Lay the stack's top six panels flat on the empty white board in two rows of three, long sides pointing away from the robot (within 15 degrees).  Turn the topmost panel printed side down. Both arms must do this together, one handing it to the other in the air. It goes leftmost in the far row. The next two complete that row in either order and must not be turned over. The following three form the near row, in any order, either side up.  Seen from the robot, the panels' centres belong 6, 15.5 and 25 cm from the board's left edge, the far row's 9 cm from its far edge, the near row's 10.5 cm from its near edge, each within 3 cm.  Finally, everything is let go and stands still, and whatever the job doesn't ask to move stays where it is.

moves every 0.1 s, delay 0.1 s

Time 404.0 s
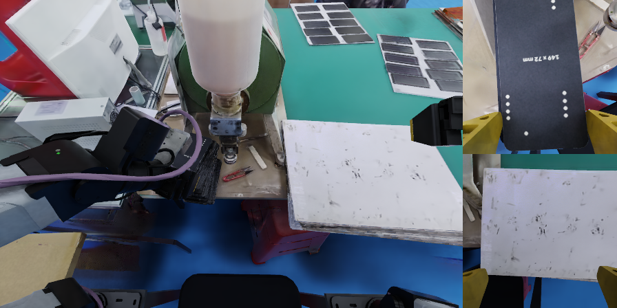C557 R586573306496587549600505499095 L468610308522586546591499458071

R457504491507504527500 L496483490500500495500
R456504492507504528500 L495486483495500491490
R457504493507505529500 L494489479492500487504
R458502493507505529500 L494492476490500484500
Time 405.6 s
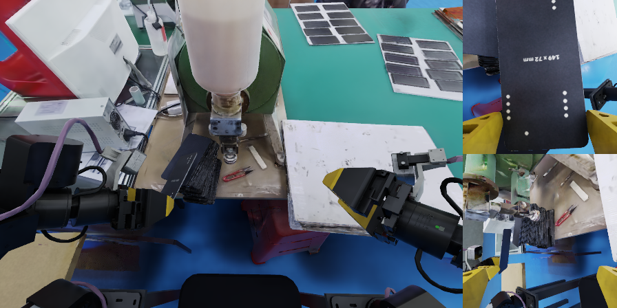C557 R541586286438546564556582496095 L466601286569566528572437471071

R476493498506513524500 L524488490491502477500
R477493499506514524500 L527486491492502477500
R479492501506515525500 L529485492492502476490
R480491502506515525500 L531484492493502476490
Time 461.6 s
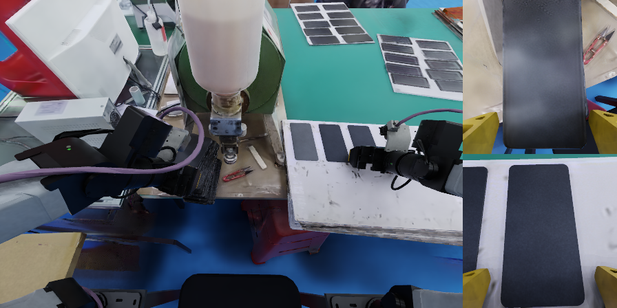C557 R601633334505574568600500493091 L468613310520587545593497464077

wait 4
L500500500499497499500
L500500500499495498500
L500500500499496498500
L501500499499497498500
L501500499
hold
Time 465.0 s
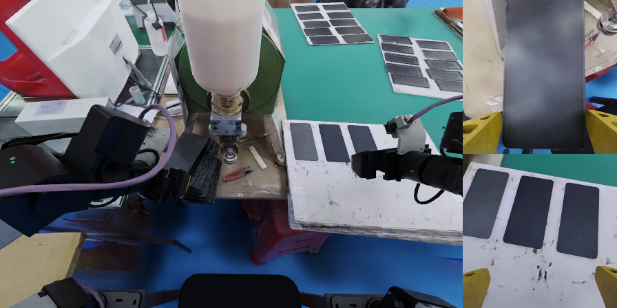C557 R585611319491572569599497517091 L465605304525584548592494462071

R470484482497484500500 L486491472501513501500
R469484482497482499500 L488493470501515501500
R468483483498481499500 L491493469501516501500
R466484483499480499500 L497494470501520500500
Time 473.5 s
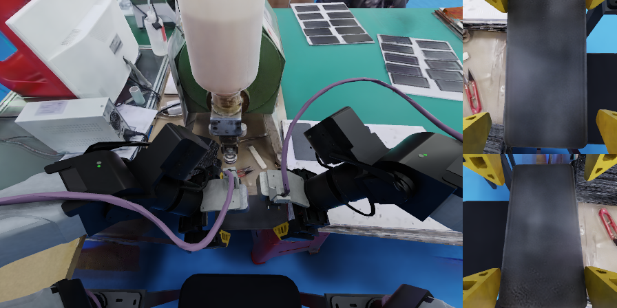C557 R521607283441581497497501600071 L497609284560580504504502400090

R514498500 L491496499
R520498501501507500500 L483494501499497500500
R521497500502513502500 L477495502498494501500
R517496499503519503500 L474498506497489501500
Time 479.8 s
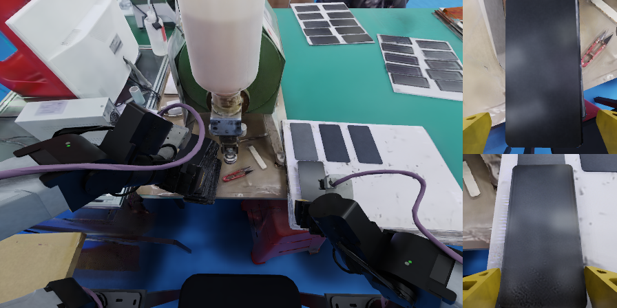C557 R552629296503570572600498498071 L468612311520587545594497465090

R499512499 L501505499
R500512498 L500505499
R501512498 L500504499
R501510498 L500502499
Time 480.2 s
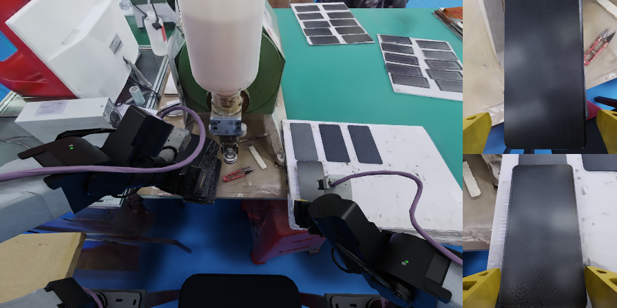C557 R552629296503569572600498498071 L468613310520587545594497465090

R501510498497499501500
R501510497497499500500
R501510497497499500500
R500508498
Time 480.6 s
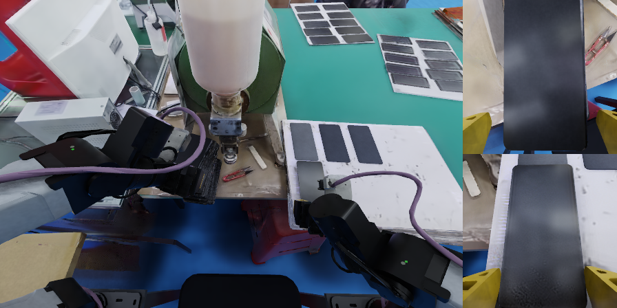C557 R552630296502570572600499498071 L468614311520587546594497465090

R500505499
hold
hold
hold
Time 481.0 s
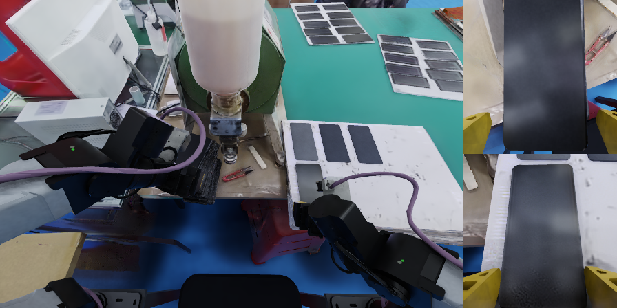C557 R552632296502571570600499499071 L468614310520587545594497465090

hold
hold
R501500500500501500521 L500500500500500500486
R501500500500501500521 L500500500500500500486
R501500500500500500513 L500500500500500500493
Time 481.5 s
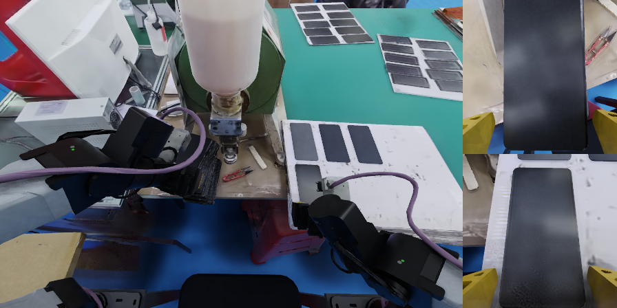C557 R551632296501571570600499499084 L468614310520587545594497465081

hold
hold
hold
hold
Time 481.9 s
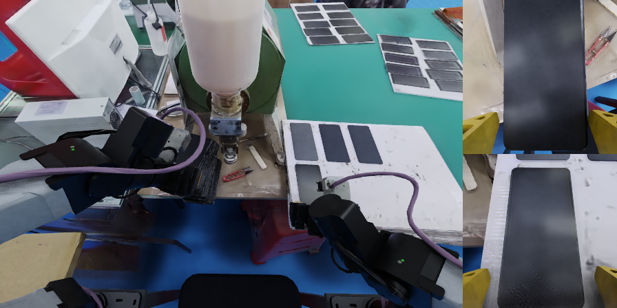C557 R552632296502571570600499498091 L468614310520587545594497465077

L500500500500500500487
L500500500500500500487
L500500500500500500493
L500500500500500500494
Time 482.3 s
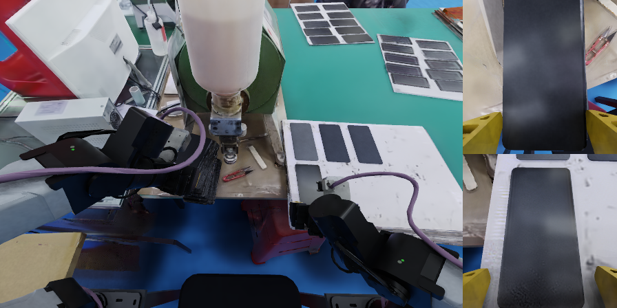C557 R552632296502571570600499499091 L468614310520587545594497465070

L500500500500500500494
L500500500500500500494
L500500500500500500504
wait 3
R499494501502501502500 L500498500
R498489502504500504500 L500496500501500499500
R497482498504498503500 L500491500502500498500
R496479494502496502500 L500487499504500497500
R494482492499489499500 L497480493504501497500
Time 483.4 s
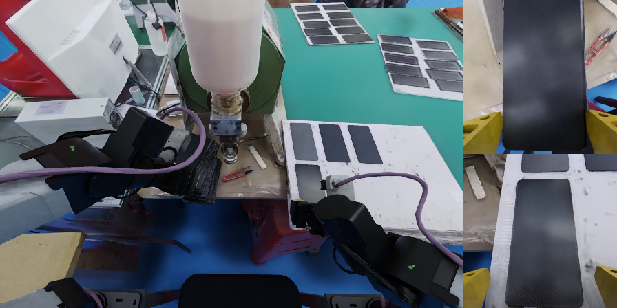C557 R551628296499568573600503499091 L468614310520587546594497465070

R490484493497482497500 L494475487503503498500
R486486494497477496500 L489477479502506499500
R485488495497475496500 L485481473500509500500
R484489495497474496500 L484485468500512500500
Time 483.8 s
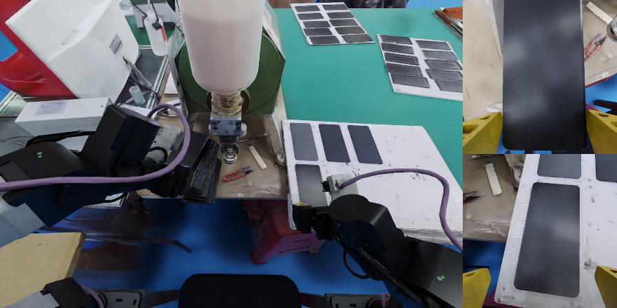C557 R550625294489569572599502514091 L466607307523584550593496464070

R483488496498473497500 L483490465499513501500
R481487496498472497500 L483494463498515501500
R481487495499471498500 L484494463498516501500
R480486495499471498500 L489495462498519501500
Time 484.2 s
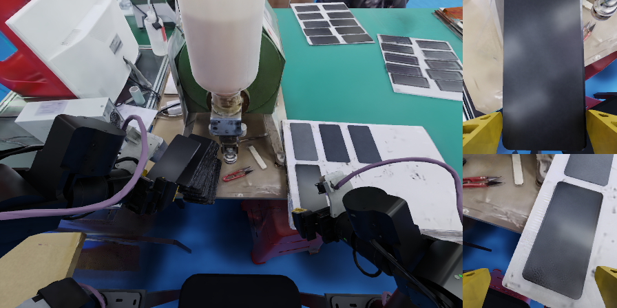C557 R547623292476572565593499536091 L460602298528583549589497455070

R480486495499471498500 L494496460498523501500
R480485495499471498500 L505499462499527500500
R479486494498470499500 L514502466499529500500
R480488493498470499500 L525505473499531500500
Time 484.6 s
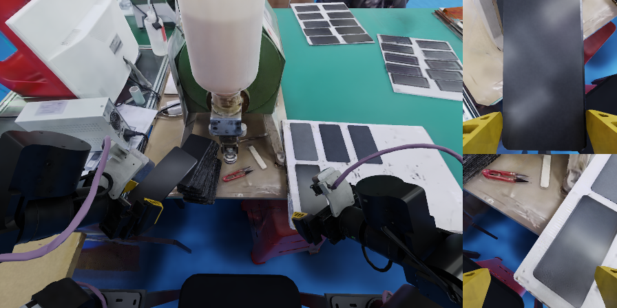C557 R544620291463573557582497557091 L457600289536582545580498440070

R480489492497470499500 L533505479500531499500
R479487491498471499500 L539506485501530498500
R478485491498471499500 L541505490502528497500
R478483491499471499500 L543503496503526496500
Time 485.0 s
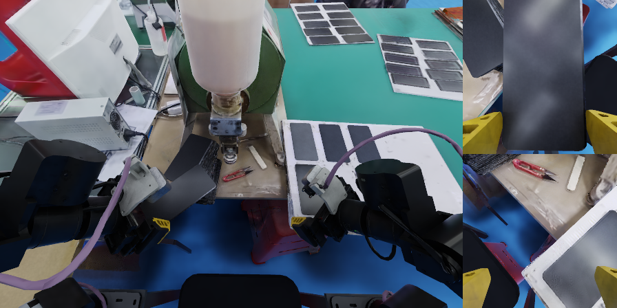C557 R540618290452577543565497576091 L465603283544584532561498421070

R479483491498471499500 L544501499504525495500
R479483490497472499500 L545499501504524495500
R479483488497472500500 L545497502504524494500
R478481487497472500500 L546494503505523493500
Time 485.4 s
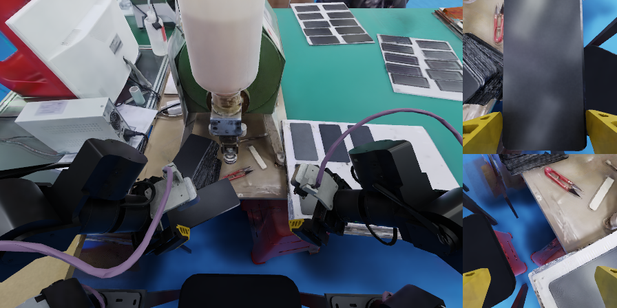C557 R535614289445578529543496590091 L475609282549585521542498409070

R477481485496473500500 L546489504506523492500
R482485487496479500500 L538485504506518491500
R482487485496481500500 L534485503505516492500
R484489484496483500500 L531486502504515492500
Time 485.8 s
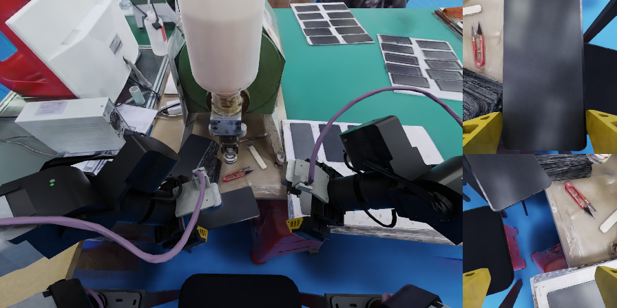C557 R531609289442580517523496597091 L484611283552584513526499404070

R484488486496484500500 L531487501503515493500
R485488488496486500500 L528488500503514493500
R488491489496489500500 L523487499502511493500
R489493489495490501500 L521487499502510493500
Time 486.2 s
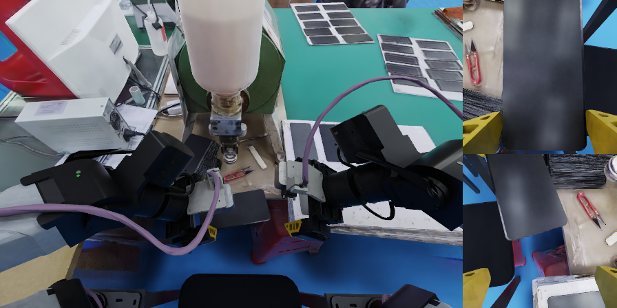C557 R528606287442581509511497599091 L490612283554584509517500401070

R490493489495491501500 L521487499502510494500
R489492490495491501500 L522487499502510494500
R489491490496490501500 L522488499502510494500
R489491490496491501500 L520488499502509494500
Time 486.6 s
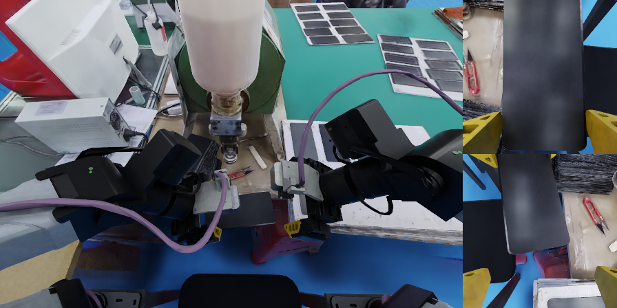C557 R526605286442581505504498600091 L493612284555583507512501401070

R491494491496493501500 L517487499501508494500
R493495491496495501500 L515487498501507494500
R494497492496496502500 L514486498501506494500
R494496492496496502500 L513487498501505494500
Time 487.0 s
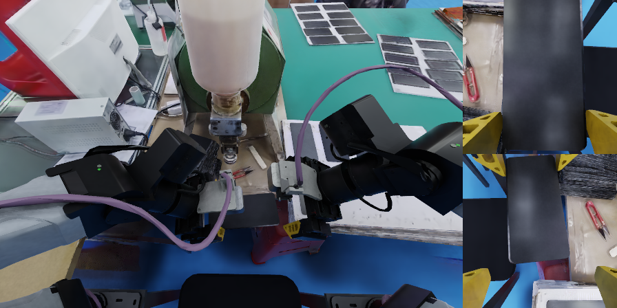C557 R525604286442582502500498600091 L494612284555583506509501400070

R493496493496497502500 L512487498500505494500
R494496493496497502500 L512487498500505494500
R495497494497498501500 L510489499500504495500
R497498496497499501500 L507493498500503497500
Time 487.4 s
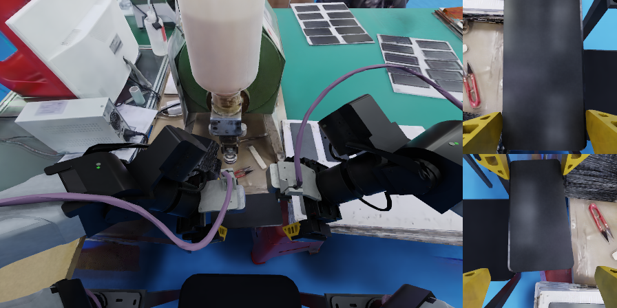C557 R525603285442581500498499600091 L496610284558581505506501400070

R498499497 L503498498
hold
hold
hold
